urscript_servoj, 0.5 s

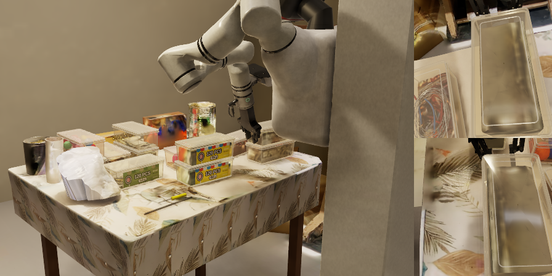R joints 10 76 -89 -93 -96 -92 106, 260 -277 94, 5 43 -90, 99 -11 0, 30. L joints -56 -108 130 102 133 75 -167, 271 -82 92, 17 -45 -88, -96 11 -24, 27. Camera -598 973 451, 69 -68 -26, -70 -71 0
servoj([0.1699, 1.3313, -1.5547, -1.6240, -1.6753, -1.6039, 1.8574]) # right
rq_move(137) # right
servoj([-0.9774, -1.8929, 2.2694, 1.7851, 2.3196, 1.3120, -2.9075]) # left
rq_move(147) # left

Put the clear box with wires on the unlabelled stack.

servoj([0.3740, 1.2351, -1.5236, -1.5303, -1.6012, -1.6982, 1.8967]) # right
rq_move(136) # right
servoj([-1.1603, -1.7956, 2.0648, 1.7194, 2.1097, 1.4734, -2.9165]) # left
rq_move(145) # left
